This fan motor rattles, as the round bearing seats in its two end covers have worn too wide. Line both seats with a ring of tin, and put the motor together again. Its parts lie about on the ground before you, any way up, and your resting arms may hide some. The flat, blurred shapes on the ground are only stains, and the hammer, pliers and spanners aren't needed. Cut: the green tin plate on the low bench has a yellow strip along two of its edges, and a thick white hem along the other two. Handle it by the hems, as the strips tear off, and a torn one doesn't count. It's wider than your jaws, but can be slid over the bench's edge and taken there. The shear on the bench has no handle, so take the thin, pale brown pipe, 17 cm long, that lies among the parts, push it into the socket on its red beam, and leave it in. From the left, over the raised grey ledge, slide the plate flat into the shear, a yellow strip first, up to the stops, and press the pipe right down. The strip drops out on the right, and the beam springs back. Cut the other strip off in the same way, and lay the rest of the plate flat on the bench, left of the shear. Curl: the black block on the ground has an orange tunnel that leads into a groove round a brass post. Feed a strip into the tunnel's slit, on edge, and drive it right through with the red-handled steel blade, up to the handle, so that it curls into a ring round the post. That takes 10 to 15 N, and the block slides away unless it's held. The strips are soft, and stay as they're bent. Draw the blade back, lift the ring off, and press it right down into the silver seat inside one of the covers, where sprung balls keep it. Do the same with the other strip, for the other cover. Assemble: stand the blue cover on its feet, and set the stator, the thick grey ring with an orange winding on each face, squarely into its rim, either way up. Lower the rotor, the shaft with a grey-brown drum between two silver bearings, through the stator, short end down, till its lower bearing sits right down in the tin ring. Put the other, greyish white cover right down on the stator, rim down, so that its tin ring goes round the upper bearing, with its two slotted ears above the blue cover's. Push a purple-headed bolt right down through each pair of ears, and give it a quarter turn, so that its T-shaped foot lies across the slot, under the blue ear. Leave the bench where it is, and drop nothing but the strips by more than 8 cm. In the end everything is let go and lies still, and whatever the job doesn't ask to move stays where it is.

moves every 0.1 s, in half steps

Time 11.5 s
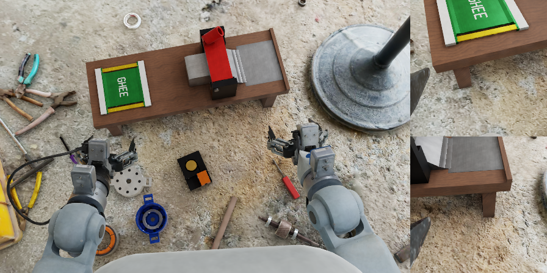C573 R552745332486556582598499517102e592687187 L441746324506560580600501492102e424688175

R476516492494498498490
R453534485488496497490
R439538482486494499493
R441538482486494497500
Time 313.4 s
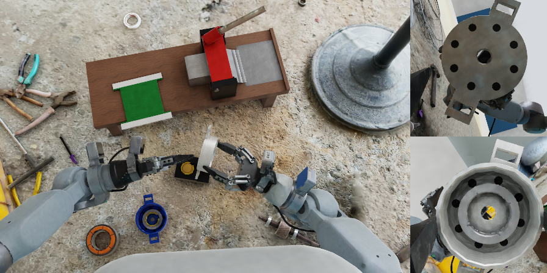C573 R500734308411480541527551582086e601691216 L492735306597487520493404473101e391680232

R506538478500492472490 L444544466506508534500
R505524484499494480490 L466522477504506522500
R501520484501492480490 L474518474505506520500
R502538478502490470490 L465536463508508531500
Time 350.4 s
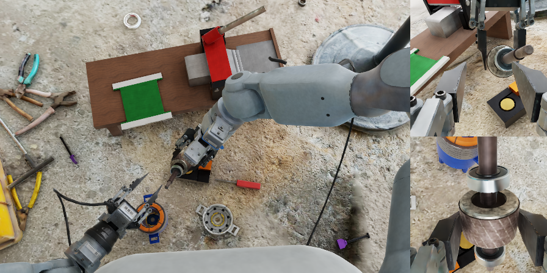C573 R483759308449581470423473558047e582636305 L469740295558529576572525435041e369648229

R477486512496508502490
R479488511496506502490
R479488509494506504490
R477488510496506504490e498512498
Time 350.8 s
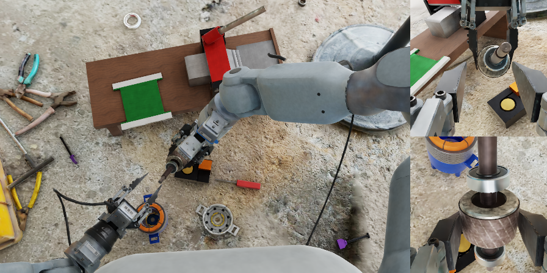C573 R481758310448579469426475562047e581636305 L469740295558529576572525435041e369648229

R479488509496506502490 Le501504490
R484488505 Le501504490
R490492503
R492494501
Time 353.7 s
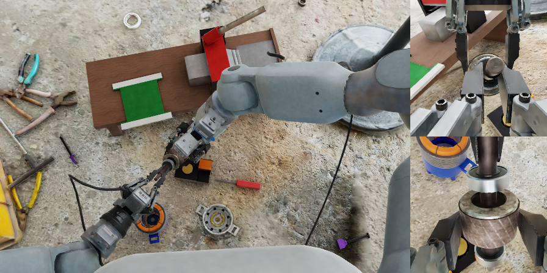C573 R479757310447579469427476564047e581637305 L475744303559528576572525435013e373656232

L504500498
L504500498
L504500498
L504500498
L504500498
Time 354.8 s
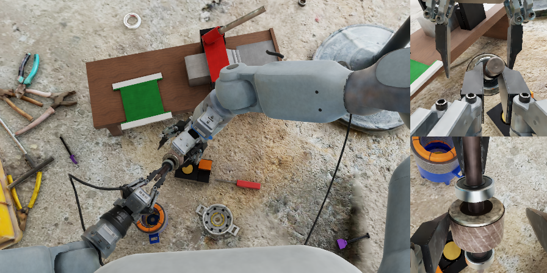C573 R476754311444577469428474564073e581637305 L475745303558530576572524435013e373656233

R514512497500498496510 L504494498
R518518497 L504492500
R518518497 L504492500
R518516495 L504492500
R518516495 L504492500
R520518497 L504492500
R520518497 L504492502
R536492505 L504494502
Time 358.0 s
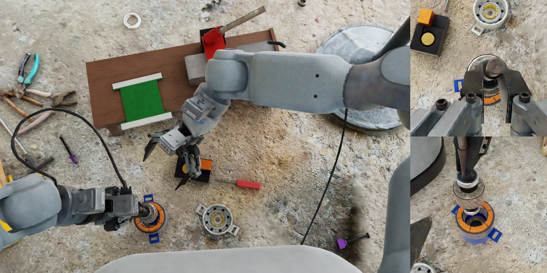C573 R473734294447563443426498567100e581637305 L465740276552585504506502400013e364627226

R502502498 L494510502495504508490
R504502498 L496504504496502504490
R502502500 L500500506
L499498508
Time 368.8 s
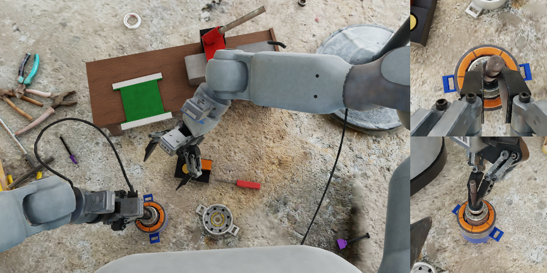C573 R473735294447563443426498567100e581637305 L464761277551586502503500400013e367639236

hold
hold
L500502498
L502502498
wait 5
L502500498
L504500496
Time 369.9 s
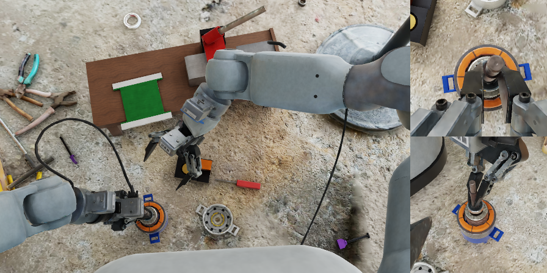C573 R473735294447563443426498567100e581637305 L464761277551586502503500400013e367639236

L504500498
L504500496
L500500496
L500500498
L500500496
L500502496
L500506496
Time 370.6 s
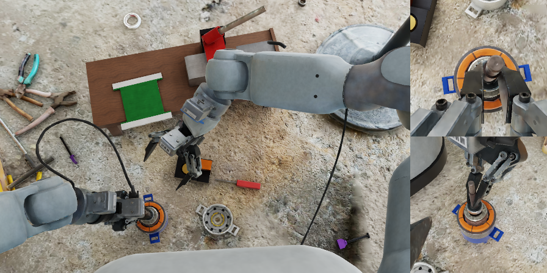C573 R473735294447563443426498567100e581637305 L464762277551586502503500400013e367639236

L500510496
L498508496
L498504498
hold
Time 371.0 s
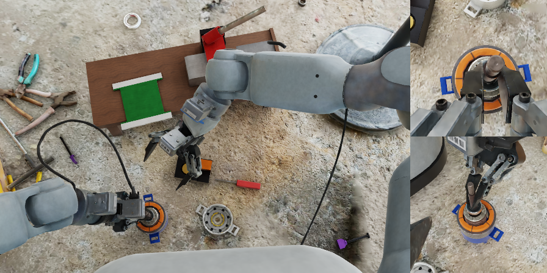C573 R473735294447563443426498567100e581637305 L464762276551586502503500400013e368639236

hold
L500508498
L500514498
L498514498
L498512498
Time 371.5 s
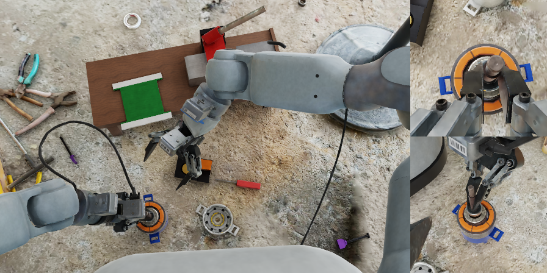C573 R473735294447563443426498567100e581637305 L464764276551586502503500400013e368640237

L500512498
L500508498
L498504498
hold
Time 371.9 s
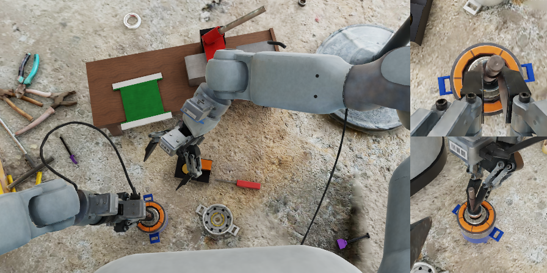C573 R473735294447563443426498567100e581637305 L464766276551586502503500400013e368641237

hold
L500506498
L500512498
L498514498
L498514498
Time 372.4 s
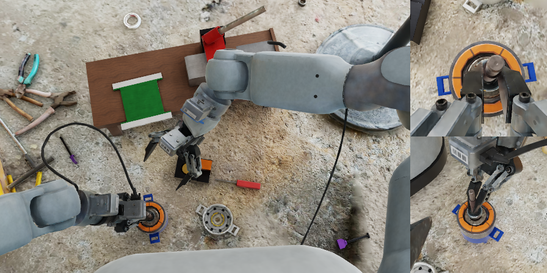C573 R473735294447563443426498567100e581637305 L464767276551586502503500400013e369642238

L500508498
L500504498
L498504498
L498504498
L498504498
L498504498
L498504498
L498504498
R513518493500516496500 L500502498500500500528
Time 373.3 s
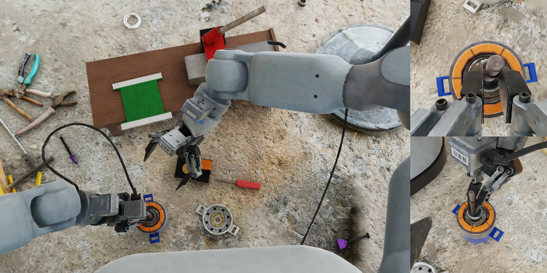C573 R473735294446563445428498569100e582637305 L465768277552586502503500400014e369642238

R525538488501530492500 L500502498500500500528
R538548475497534490500 L498500498500500500524
R532544470497534492500 L498500498500500500508
R528536474498528494500 L496472498
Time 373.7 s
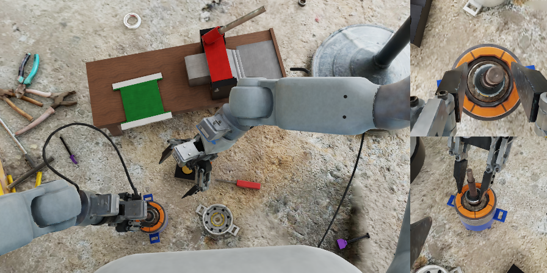C573 R479744292438567459447502585100e594639299 L465767276552585502503500400039e369642238

R524530476498522494500 L496442498
R519526481498520494500 L498426504
R513516485498514496500 L501446508
R519524483498520494500e534520470 L493450516502492500500
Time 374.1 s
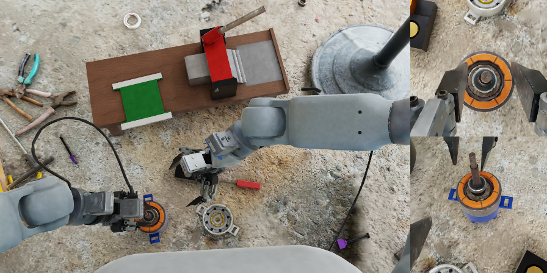C573 R483749290435570469460504592100e600641295 L464756276552585502504500400039e366635233

R527538484501530492500e545528459 L480440521500484500500
R532544472499534492500 L465458538502472498500
R528542472499534492500 L456484547504464498500
R530544472499536492500 L447500544502462498500
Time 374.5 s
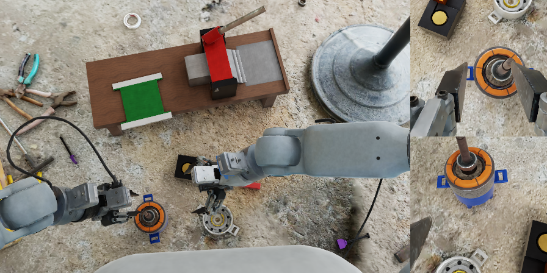C573 R490758288434574487485504599100e609647287 L458749282552584514525500403039e364629227

R530544472497536492500 L445502546502462498500
R530544470497534490500 L440502548502460500500
R530542474499534490500 L443500546502460498500
R530542474499534492500 L447508544502462498500
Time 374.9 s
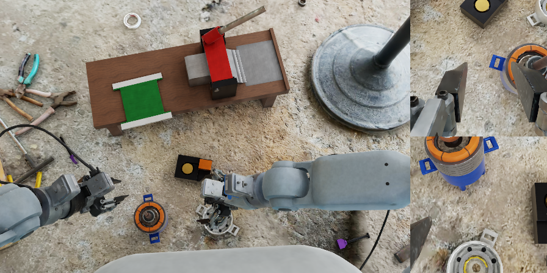C573 R496768284438579504512505599100e613653278 L448749292548583529552500414039e363626223

R532544474499534492500 L447518540500462500500
R532546474499536492500e514544447 L451530537500462498500
R530544474499534492500e510546447 L457538535502462498500
R518526479496520494500 L471530516500478500500
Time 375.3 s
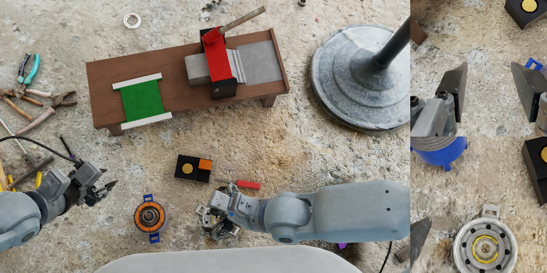C573 R502776279446582517535503594100e616661269 L439754299540581542572500431039e364628224

R515522483498518496500 L488514497
R519526493500524494500 L494506496
R520530479498522494500 L496504496
R507516490500510498500 L496504496
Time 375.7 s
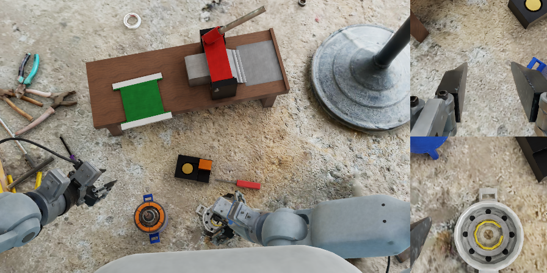C573 R506781277452584525548502588100e615665265 L439755300540581543573500432039e364628224

R507512492498508498500 L496504496
R510514497500512496500 L496504496
R509514493500512498500 L496504496
R507512490498510498500 L496504496
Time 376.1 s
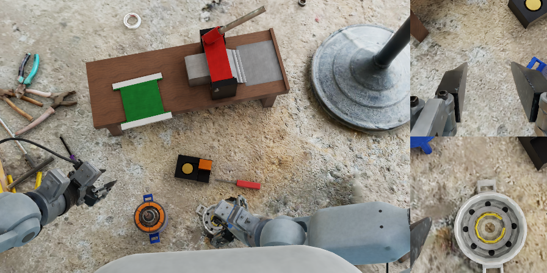C573 R507783276455585528555501584100e615668263 L439755299540581543573500432039e364628224

R508512495500510498500 L496504496
R508512497500508498500 L498502496
R511514493500508496500
R504508498500506498500
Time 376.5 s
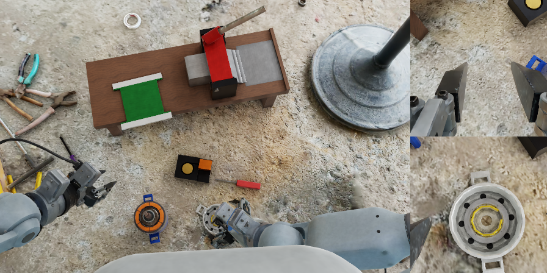C573 R509786276459586531559499581100e614670261 L438755299540581542573500432039e364628224

R498502496
hold
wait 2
R500516500
R500534500
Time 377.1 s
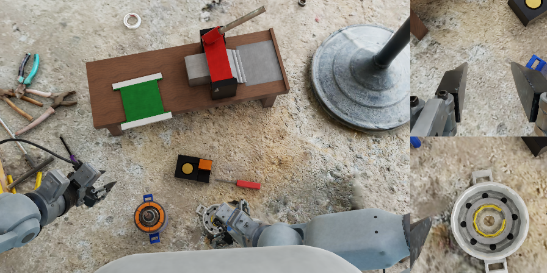C573 R509788276458586531560500580100e613671261 L438755299540582542573500432039e364628224

R502540500
R504536498
R504528498
R502516498
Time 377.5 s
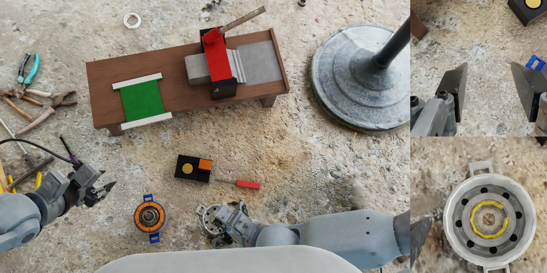C573 R509794276459586531560500580100e611673261 L438755299540582542573500432039e364628224

R502514498
R500514498
R502516496
R500516498
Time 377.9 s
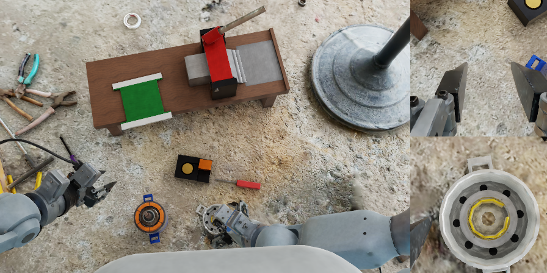C573 R509796276459586531560500580100e610675261 L438755299540582542573500432039e364628224

R500516498
R500514498
R502508498
R500502496
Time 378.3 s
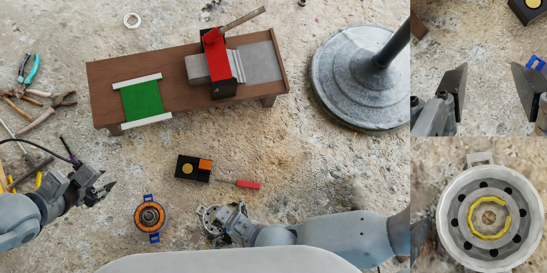C573 R509798276459586531560500580100e609675261 L438755299540582542573500432039e364628224

R500500498500500500460
R500502498500500500460
R500500498500500500460
R500500498500500500460
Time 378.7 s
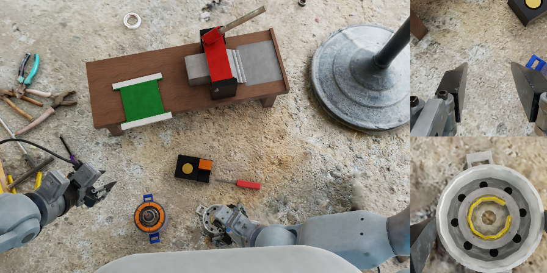C573 R509798276459586531560500580086e609675261 L438755299540582542573500432039e364628224

R500500498500500500460
R500500498500500500460
hold
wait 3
R496472504496502506490 L510494501501498486540
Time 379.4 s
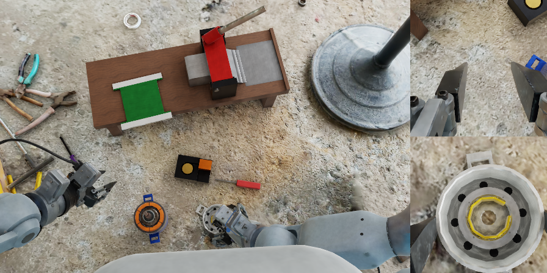C573 R509798275458586530560501580086e609675261 L439755299542580542573498432045e364628224

R489442511489504511490 L522486500504498470540
R489448519493504510490 L506494498504498478540
R480454531491506517490 L504496498502498478533
R476454526480510527490 L520486501504498466521
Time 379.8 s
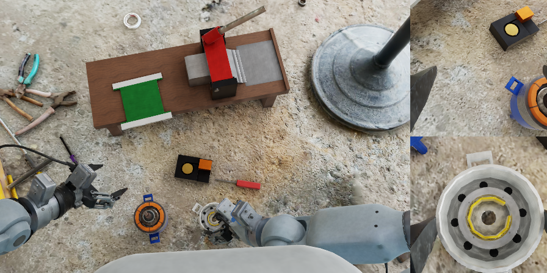C573 R506789276450583523562516576086e614670261 L444751299557568545572485432095e364628223

R479446545480512529490 L518488499507498464510
R477444544480512527490 L516490497505498464500
R477446542478512526490 L518490497505498464500
R477446542478512528490e515488489 L518490499505500464500
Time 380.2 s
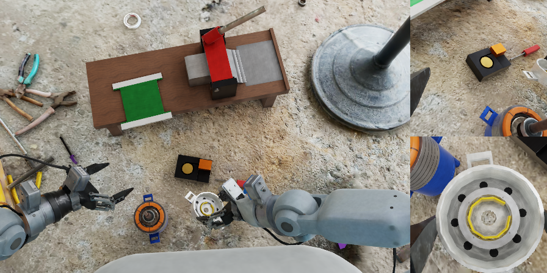C573 R500777282435575513562542566086e618664261 L450747299573547549566468432101e365634226

R479448545480512527490e513492487 L518490497505500464500
R481450541478514526490 L516490501505498464500
R479450537478512528490 L520490497505498464500
R481452539478512526490 L520490499507498464500e520564495
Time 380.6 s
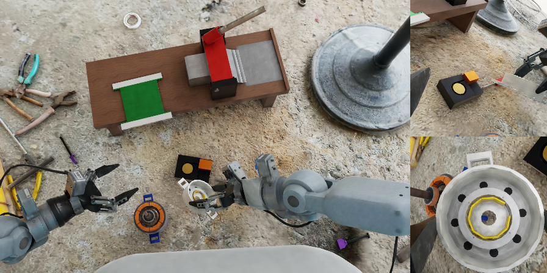C573 R495767288421561508556565551086e620664260 L456743298583523550555452431101e368644229

R481452539478512524490 L520488501507498464500e525572488
R479450541480512527490 L515484509507496464500
R477450538478512528490 L515484509507496464500
R479450537478512526490 L518484507509496465500
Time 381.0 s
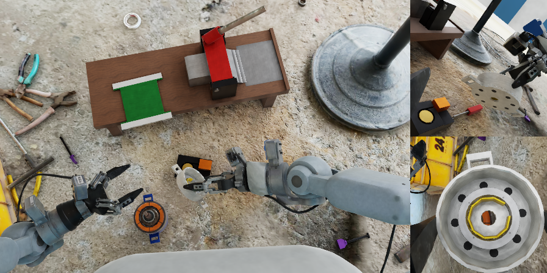C573 R490756294411546506545583533086e619664260 L461739297586497552540441430101e374658227

R479452535478512526490 L519486509509498465500e548582477
R478450532478510528490 L521488512507498464500e556586470
R478450532478510528490 L518490525503494480500
R477450534476512526490e485526489 L524492528502496496500
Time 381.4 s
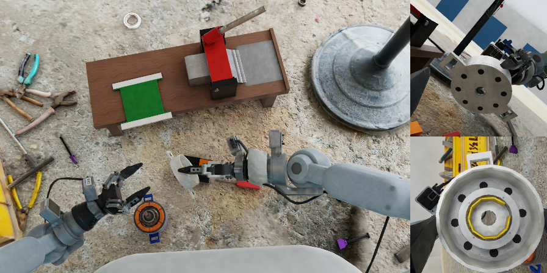C573 R485746300404528506528595515086e617667260 L467738299583480552529436429101e382671224

R486472523487508515490e491518489 L515488521
R488474521489508515490 L521484520e509512487
R486466521485508519490 L522490522e509514483
R484466521487506517490 L520484528
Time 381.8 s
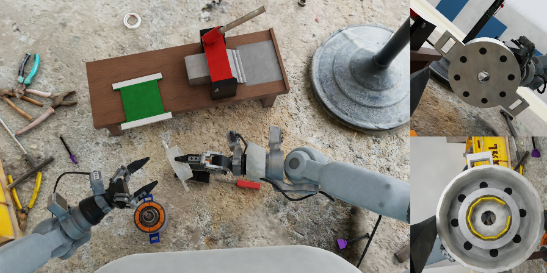C573 R482739303402517509517598503086e615670259 L471736302583480552529436429101e384673223

R491480513493504510490 L511488517
R493484514495504508490 L503492510
R493480512493504510490 L501494508e505508482
R491478513493504510490 L499494508e508510478
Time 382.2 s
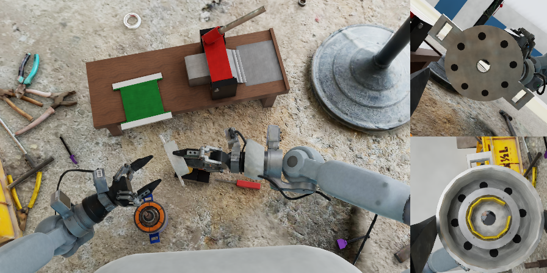C573 R481736305401512511512599498086e614672259 L473736302583480551529437428101e384674222

R493482512493502510490 L495494510
R493484510493502510490 L497496510
R495486512495504508490 L499496508
R493484510495504508490e495496512 L498496506
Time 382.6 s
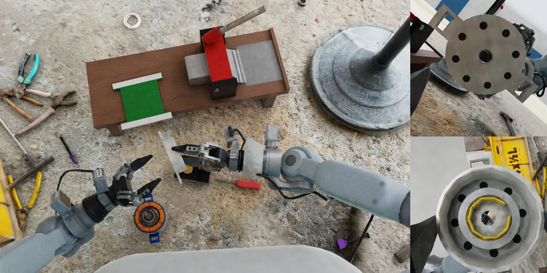C573 R480734307401507513506600493086e612673259 L473735303583479552529436428101e385675220

R495486510496502506490e497494516 L497496508e505506482
R498492506 L497496508e505506482
R498492506 L493496510
R498494504 L495496508
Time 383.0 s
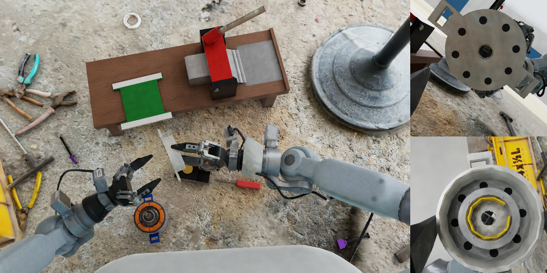C573 R479733307401506513505600491086e612672261 L473735303583479552529437428101e386675218

R498494504 L497496508
R498494504 L497496508
R498494504 L498496506
R500494504 L498496506
R500494502 L498496506
R500496502 L497496508
L497496508
